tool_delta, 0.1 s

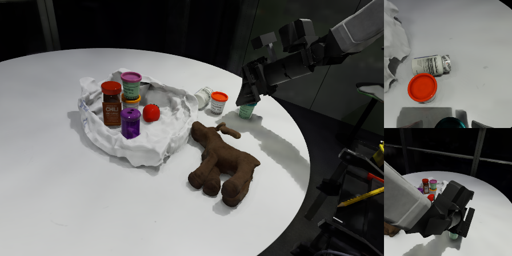R 201 303 621, -61 63 48, 61 -1 79, 73. Camera 360, 8 56 82, 99 -14 0

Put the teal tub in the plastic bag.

R488501498500497503501
